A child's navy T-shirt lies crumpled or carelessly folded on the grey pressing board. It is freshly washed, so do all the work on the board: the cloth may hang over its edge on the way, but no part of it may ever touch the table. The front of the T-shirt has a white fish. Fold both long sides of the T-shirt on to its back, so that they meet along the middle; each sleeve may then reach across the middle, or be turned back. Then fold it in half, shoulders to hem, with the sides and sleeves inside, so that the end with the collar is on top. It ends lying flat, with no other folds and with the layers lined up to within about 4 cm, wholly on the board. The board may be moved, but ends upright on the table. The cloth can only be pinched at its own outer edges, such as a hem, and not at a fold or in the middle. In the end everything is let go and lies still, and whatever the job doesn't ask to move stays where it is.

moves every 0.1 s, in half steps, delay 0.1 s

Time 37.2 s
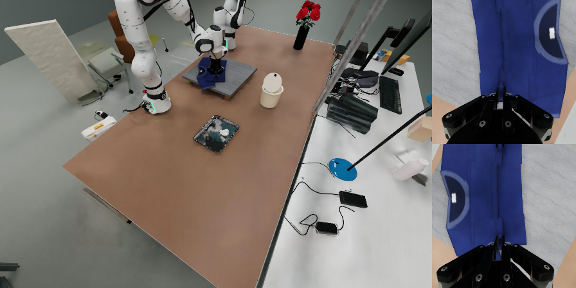C554 R496693544501599513599501487011e417550498 L507694608499599487402502518012e551552693

R516500493501532498490 L570496477499534506490
R515500495501528498490 L557496478500528504490
R514500492501530498490 L567494470498530503490
R512502491501532498490 L578494463499534502490
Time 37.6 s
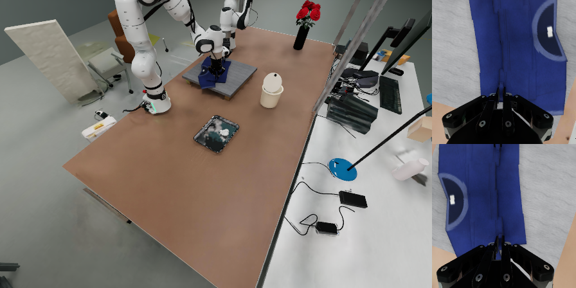C554 R498693543503599513597501475011e417550498 L514694606496599488405500530012e559554694

R511502490501528498490 L569494467497528501490
R509502489501530498490 L577494458497528501490
R508504486499532497490 L584494450497532501490
R506502490499526497490 L571494456498526499490
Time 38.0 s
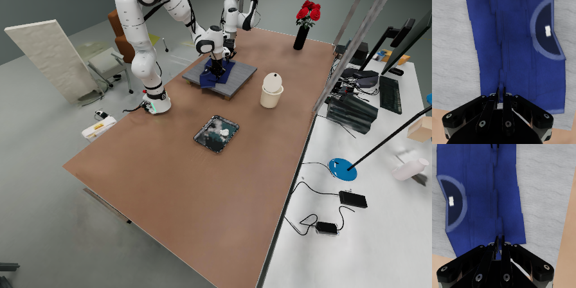C554 R500693541504599513592501460011e417550498 L523694602493599489411499545012e568558695

R505504491499524497490 L567496454498524499490
R503504490501524498490 L562496455498524499490
R503504490501526498490 L565496450497526498490
R504504489499526497490 L570498446497526498490
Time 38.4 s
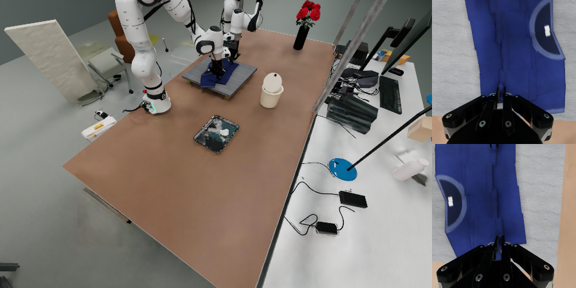C554 R500694540505599512587501450011e418550497 L531694598491599490416498555012e574562695

R504502493499520497490 L555498456497520498490
R503502495499512497490 L541498466497512498490
R499502497501508498520 L530498478497508498519
R498502496501504498520 L524498484498504496519
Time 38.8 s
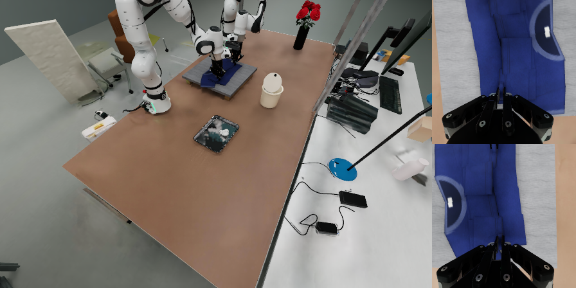C554 R501694539507599511583501444011e418550497 L534694594490599490420498560012e578565694

R498502496501504498520 L524496487498504496519
R498504496501504498511 L521496489499504497510
R495504497 L511496493
R495504497 L507496492
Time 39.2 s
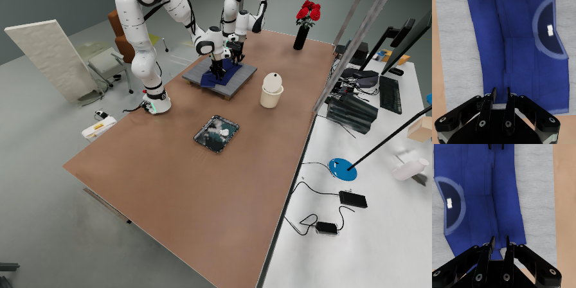C554 R501694539508599512582500443032e418550497 L537695593491599490421499561031e578566694

R497502498 L507496492
L505496496
hold
L496498500
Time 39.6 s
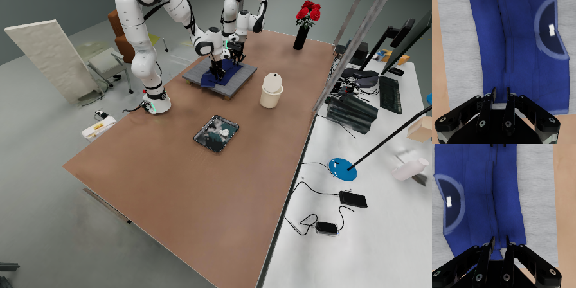C554 R501694539508599512582500443032e418550497 L538694592491599490421499562031e578566694

L495498501
L493498503
R497460501 L492460505
R496422500 L494422506
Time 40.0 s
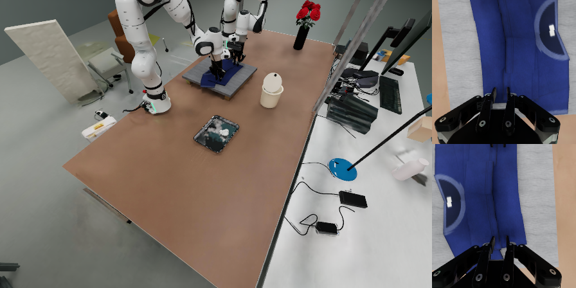C554 R501694539508599512581501442032e415550497 L538694592490599490421499562031e578565696

R460402497496486502500 L489404538500508496500
R424394494492472505500 L486404571502518492500
R399410493491464504500 L479432597503524490500
R384432491489464503500 L474456610504524493500
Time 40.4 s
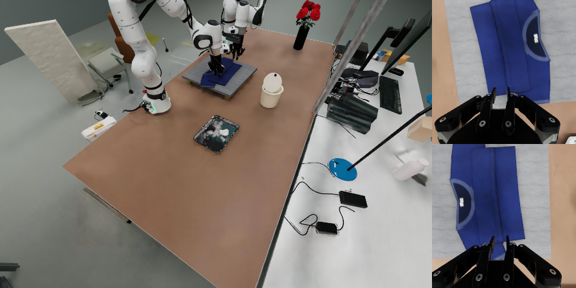C554 R496682539506599511585501448032e404548497 L535679597492599492426500567031e577562704

R385452489490464501500 L472472605505524496500
R407468488492472502500 L475480581503518499500
R421474488493476503500 L476480567501516503500
R432476489496478502500 L479478555501514503500
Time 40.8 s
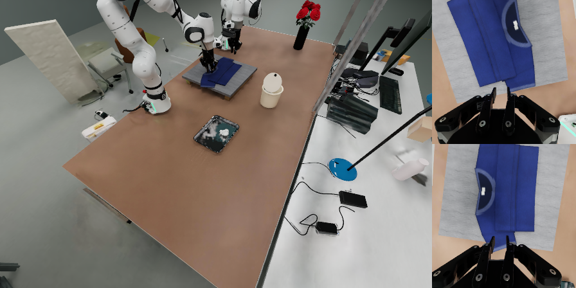C554 R483677539504600508591500459032e389547496 L532677610496600496433500574031e577561714

R440478492496478502500 L482478550499512502500
R445478495496480502500 L484478542498510503500
R452478494496484502500 L487480537496510502500
R458480496498486503500 L490482529496508502500
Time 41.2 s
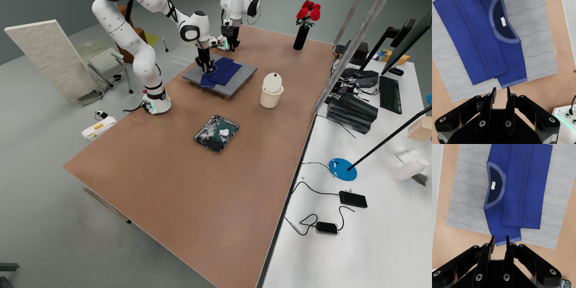C554 R477676538503600506594499466032e381548495 L530676617496600498437498578031e579563719

R463482496499486502500 L492482525496506500500
R464484497499488502500 L494482522496506500500
R466484498499488502500 L495482520496506500500
R466484498498488503500 L497484521496506500500
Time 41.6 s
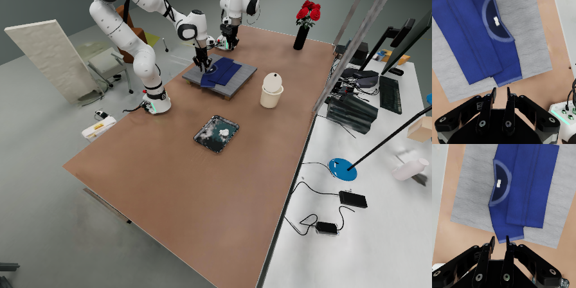C554 R473675537503600505595499469032e377549494 L528674620495600499439498580031e580564722

R472484500501490503500 L498486515496504500500
R479486499501490503500 L501488510495502501500
R484488500501492503500 L501488505
R484488500501494503500 L503490502
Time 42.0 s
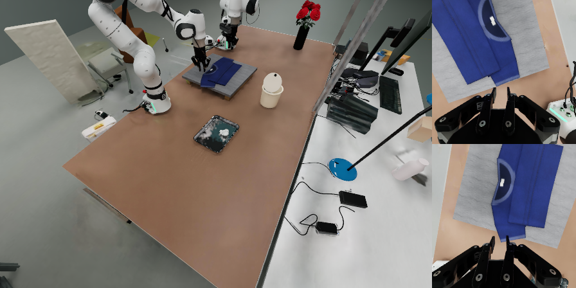C554 R472674537503600505596499471032e374549494 L528674622495600500440497580031e581565724

R486490501501494503500 L503490502
R486490501501494503500 L503490502
R488490500 L504492500
R493492500 L504494500
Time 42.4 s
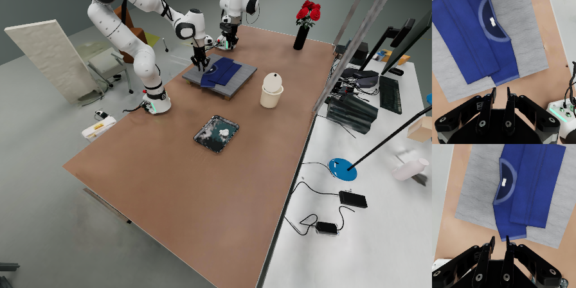C554 R470673537501600505596500473032e373550493 L528673622495600498441498580031e581566725

R496496500
hold
hold
hold
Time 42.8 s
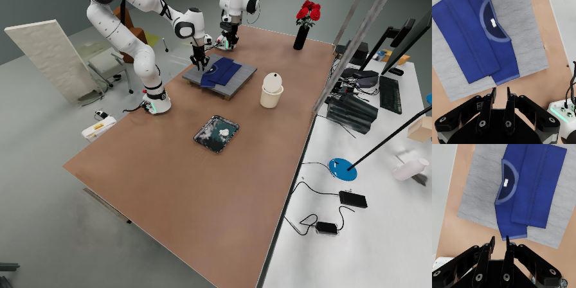C554 R469673537501600505597500474032e372550493 L528673622495600497441499581031e582566727

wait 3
R501520498497490501500 L476518502502494497500
R499538497497480501500 L452538506503486495500
R498550496495474501500 L436550506503480495500
R499562497494472499500 L424562503504476493500
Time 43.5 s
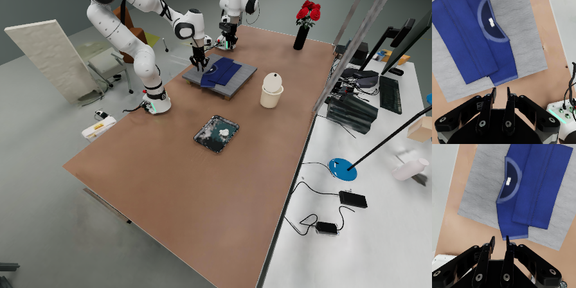C554 R468675537500600505598501480032e374549493 L524675624495600498438499579031e580565724

R502568497494468499500 L423570500504472493500
R504568498492468498500 L427570498504472493500
R505568499492472498500 L439568496503474495500
R508562502494476499500 L455562494503476495500
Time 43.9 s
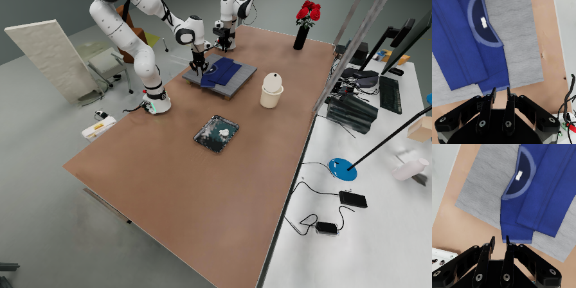C554 R467684535499600502600501494032e380548494 L512684626498600500431499573031e574559713

R507554504495482497500 L468552490502480497500
R509548505497486498500 L481546489501484498500
R510544506498492496500 L488540488498488499500
R510538506498494496500 L494536487497490501500
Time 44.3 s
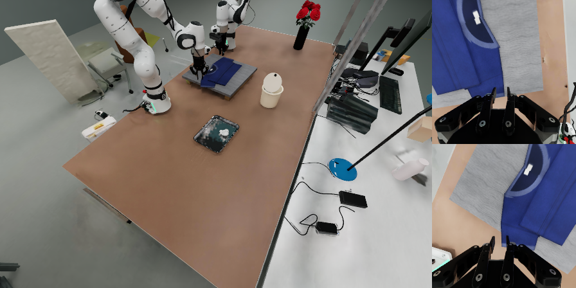C554 R466690535498600501600502500032e387547495 L509690626500600501428499570031e566555705

R510530506498496496500 L496526488499490502500e474492470
R510526503 L495524490499490502500e479494473
R511526504 L492522490498490503500
R512526503 L494522487496492502500
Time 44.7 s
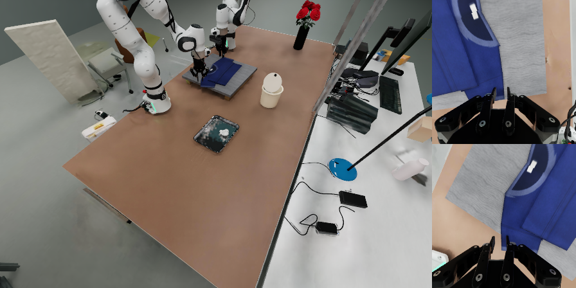C554 R466693535498600501600502501032e391547496 L509694626500600502427499569031e563554702

R511528502 L495522485496492502500
R511526502 L497520486496494500500
R511522502 L497516486496494500500
R512516503 L498510487496494500500
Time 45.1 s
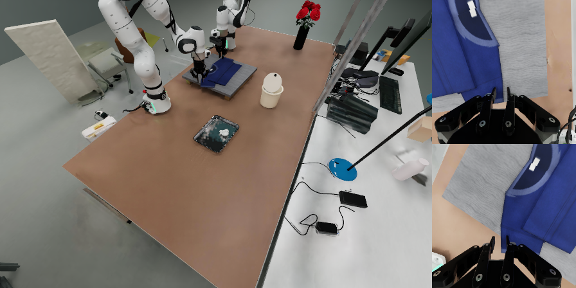C554 R466696536498600501600502502032e393547497 L508696626499600502427498569031e562554700

R512512503498500496468 L498508487496494500469
R512508503498500496468 L498506487496494500469
R512508503498500496471 L497504489497494501472
R512508503498500496482 L496504491497494501482
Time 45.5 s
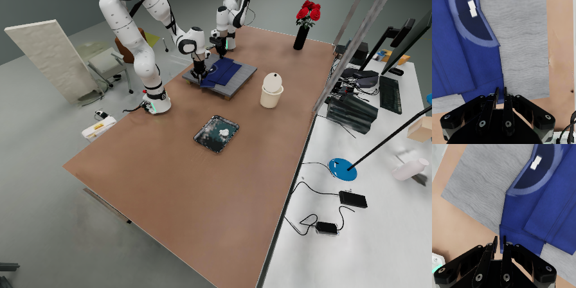C554 R466696535498600501600502503015e394547497 L508696626500600501427499568015e561554699

R510506503498502496489 L498504492497496501487
R507506504499502497489 L498504492497496501487
R505502503500502500489 L499504495497498501487
R503500502 L499502495
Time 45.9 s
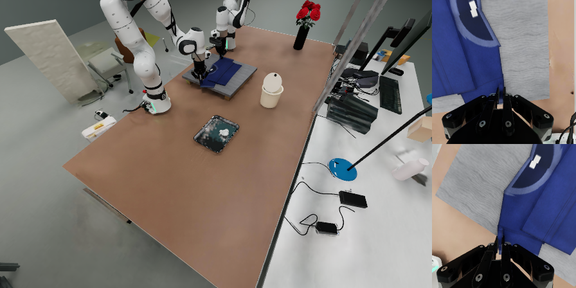C554 R467697536500600500600500502012e396547498 L508696625500600501426499567012e560554699

L499502495
L499502495
L499502495
L500502496
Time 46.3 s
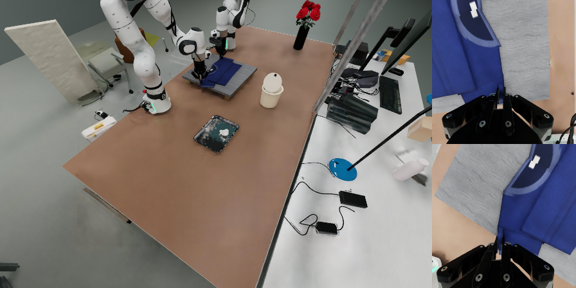C554 R468697536500600500600500502012e396547498 L508697625500600501426499567012e560553699

hold
hold
hold
hold
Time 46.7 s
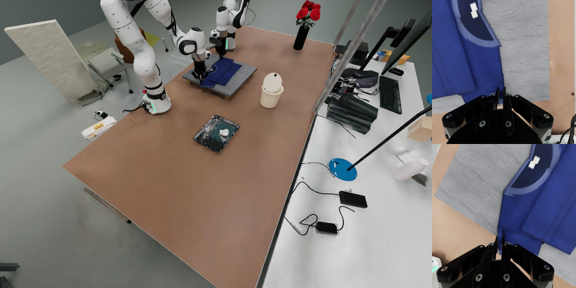C554 R468697536500600500600500502012e396547498 L508697625499600500426499567012e560553699

hold
hold
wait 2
R501478503507502504490 L507480500501500505490
R501456505514508508490 L514458497503500514490
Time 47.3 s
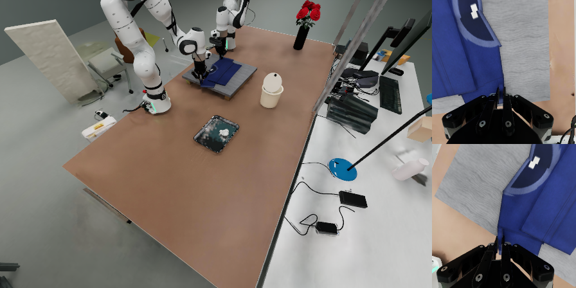C554 R468697536499600500600501501012e396547498 L508697624499600500426499567012e561554700

R503434507519510511490 L522436495504502521490
R500418507523512512490 L525418494503504525490
R498404508528514515490 L527400493506506536490
R495394509533518520490 L526388495506506544490
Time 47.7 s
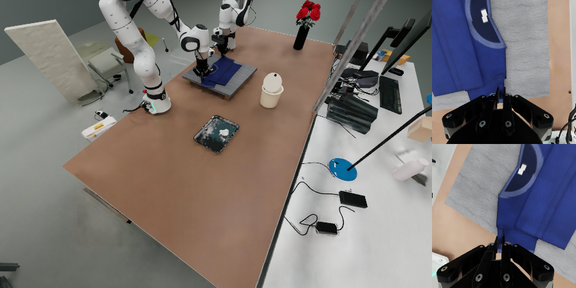C554 R471689536492599509599508494012e393547495 L512690622493600500425495566012e570558707

R495388509534520521490 L526378495508506549490
R497386510536520522490 L526372495507508551490
R498390511533520522490 L526372495506508548490
R498394511532520521490 L526372495505508545490
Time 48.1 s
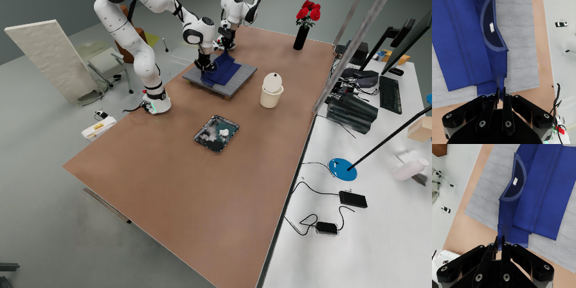C554 R473674536483595525596522484012e387547491 L518676620474596504427478565012e584568718

R500398512529520522490 L525376497505508543490e572590562
R500400512529520522490 L527378498504508540490e558580551
R499400513527520521490 L525378501504508540490
R498398515526522523490 L526376504504508540490
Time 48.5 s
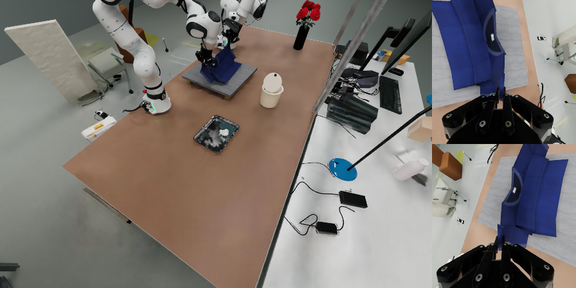C554 R475660536475589538592534479012e386547489 L522663617458590506432464564012e593577724

R495404516523520521490 L522382506503508534490
R491410518517518518490 L520388510501508529490
R489414519515516514490 L517394515502506524490
R485416521513514513490 L513398517501506522490
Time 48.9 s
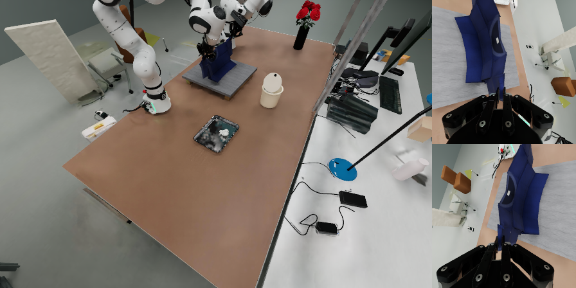C554 R476648537471583547586544474012e386547488 L525650615446584507436454562012e596583726

R479416523513514513490 L511398521502506520490
R477416523513514513490 L509398524500506519490
R471412525513514513490 L503394530500508519490
R467406527513512510490 L498390534501508517490
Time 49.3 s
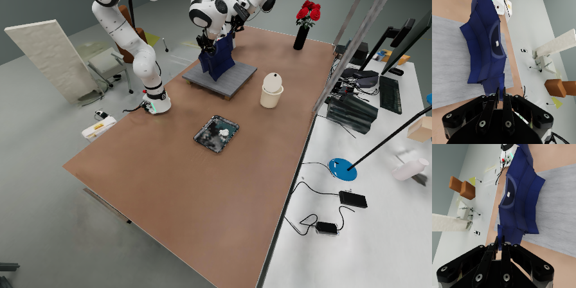C554 R475638538468580551581551472012e384547488 L525640615441580508440449562012e597584727

R460400532511508509490 L487384541502508515490
R452392537510504506490 L479378546503508514490
R443390540510502506490 L472376551504506512490
R438392545510502506490 L467376555504506512490
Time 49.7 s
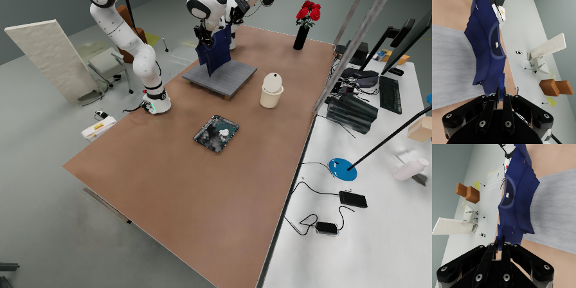C554 R471626541466577554579555471012e380548487 L521628617437577509443446562012e597584728

R432394550509502505490 L462376559504506509490
R427398556507500504490 L459376564504506509490
R420398559 L454378568502506508490
R416400562 L451378571501506505490
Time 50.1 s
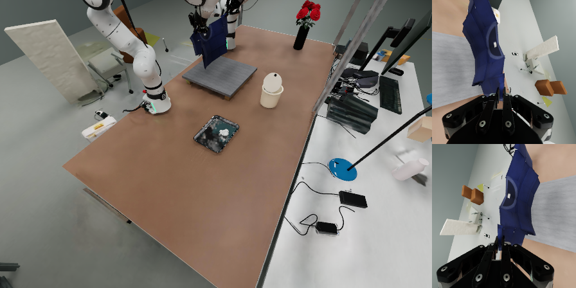C554 R463610547464575556577557473012e372550486 L512612623435575511445444562012e595582729

R414402562 L448382574501506505490
R411404563 L447384576501506505490
R409410562 L447388576501506505490
R406416563 L446392577501506505490
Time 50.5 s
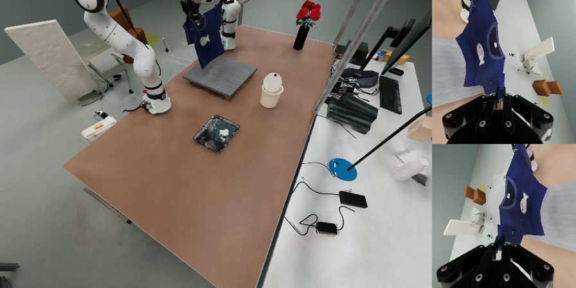C554 R453596554464575556577557473012e365552485 L502599630435575511445443562012e594580729

R405422562 L445398579501504503490
R404426563 L443402580
R404434563 L444412578
R407444561 L446420575
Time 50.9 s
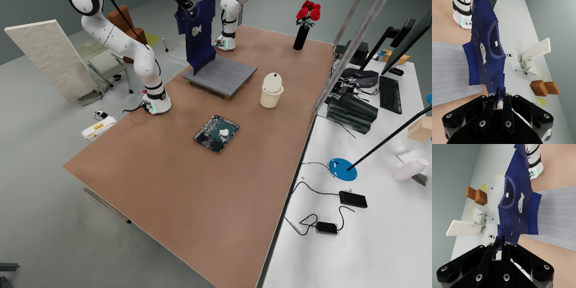C554 R441586562464575556578557473012e358555484 L491588639435575511446443562012e592578730

R428462546 L464438556
R433472541 L467448550
R438478537 L469454544
R440480538 L469456544499502506490
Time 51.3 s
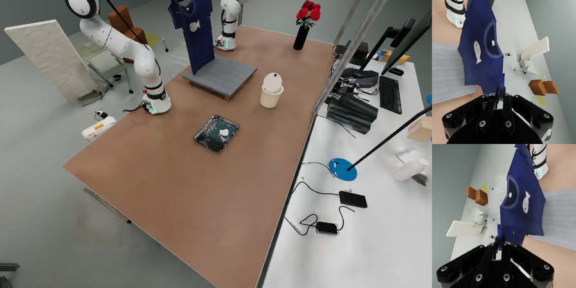C554 R433581568465575556578556473012e354558483 L484583645435575512446443562012e591577730

R449484530 L477462538499502506490
R453486528 L483468536
R457488525 L486470536e508512502
R457488525 L486470536e511512502
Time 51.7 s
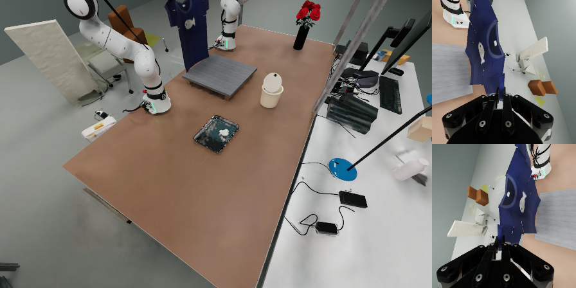C554 R429579571465575555578556473012e352559483 L479582647435575512446443561012e591576729

R460490525 L486468536
R461490523 L490470536
R463490522 L493470535
R463490522 L494470536
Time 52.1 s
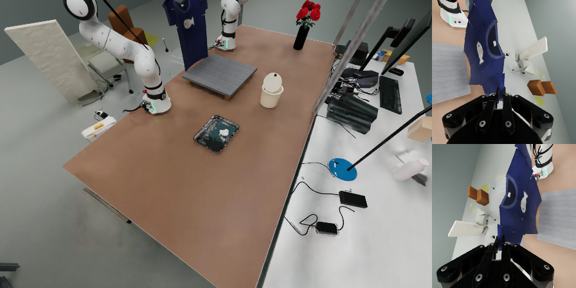C554 R426578573465575555578556473012e351560482 L476581649435575513446443561012e591576728

R466492522 L496470535497502505490e514518504
R471494517 L499470532497502505490e515518502
R475494515 L504472528497502505490
R478494513 L509474524497502505490
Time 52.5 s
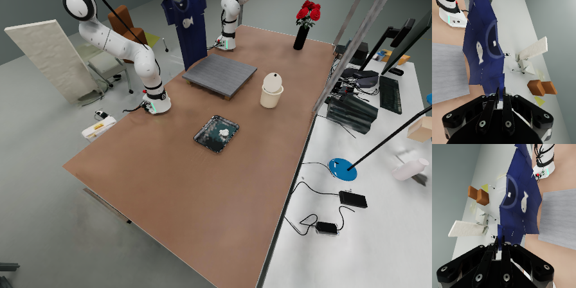C554 R424578574465576555578556473012e350560482 L474580651435575513446442561012e591576727

R480496514506502501490 L514474523497502505490
R481496512506502501490 L515474521497502505490
R481496512506502501490 L514478520
R482498510 L513484517
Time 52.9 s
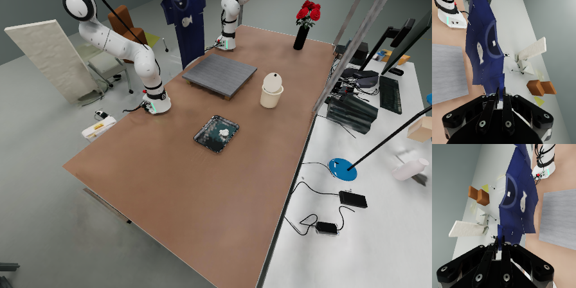C554 R423577574464575556578557473012e350561482 L474578652434574512447442562012e592577727

R489502507 L509494512
R495506504 L505502508
R501506503 L502506501
R503504502 L500506500
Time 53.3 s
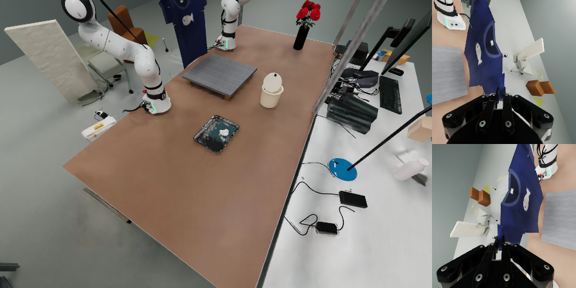C554 R421577575464574557577558473012e348562481 L476577654433573512448442563012e593579728

R504502500 L499504497
L498504496
L498502496
L498502496
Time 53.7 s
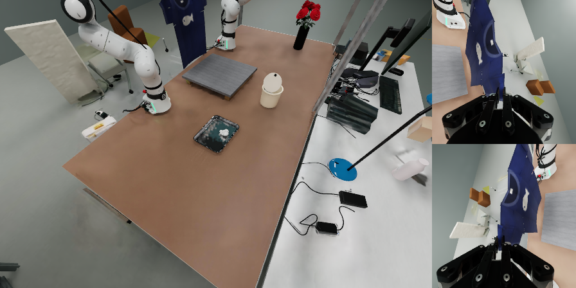C554 R421578575465574558577558473012e348562481 L476577654433574513448442563012e593579728

L499500497
hold
hold
L501496498
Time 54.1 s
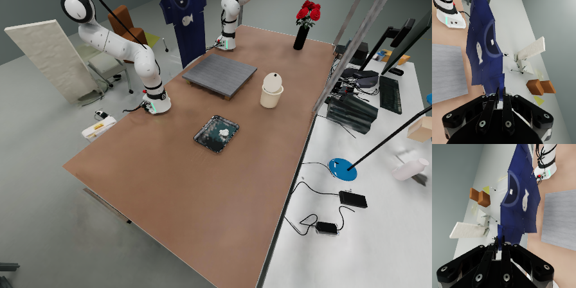C554 R421578575465574558577558473012e348562481 L475578654434574513447442562012e593578728

hold
hold
hold
hold
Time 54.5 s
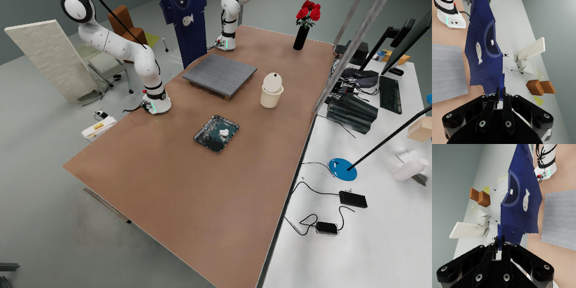C554 R421578575465574558577558473012e348562481 L476578654434574513447442562012e593578728

hold
hold
hold
hold
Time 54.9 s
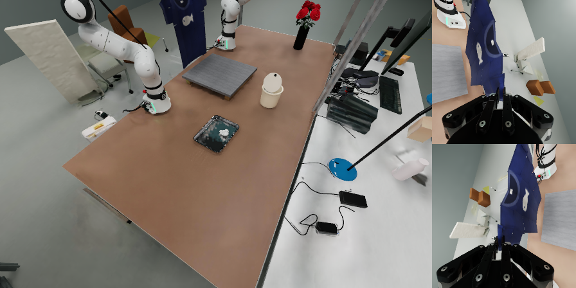C554 R421578575465574558577558473012e348562481 L475577654434574513447442562012e593578728

hold
hold
hold
hold
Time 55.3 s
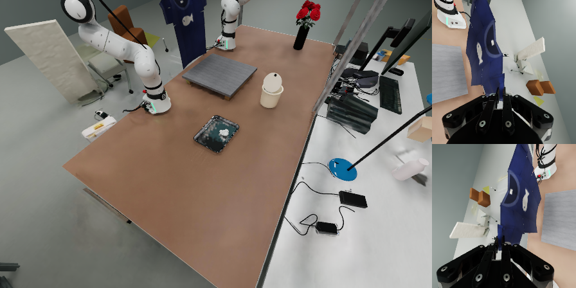C554 R421578575465574558577558473012e348562481 L475577653434574513447442562012e593578728

hold
hold
hold
hold
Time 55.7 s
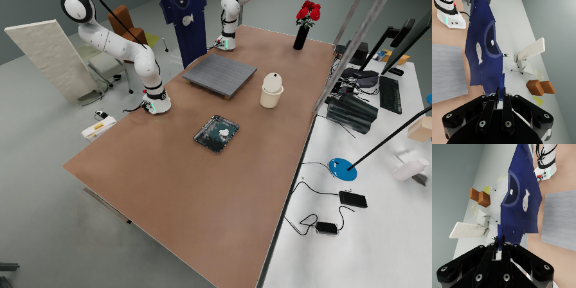C554 R421577575465574558577558473012e348562481 L475577653434574513447442562012e593578728

hold
hold
hold
hold
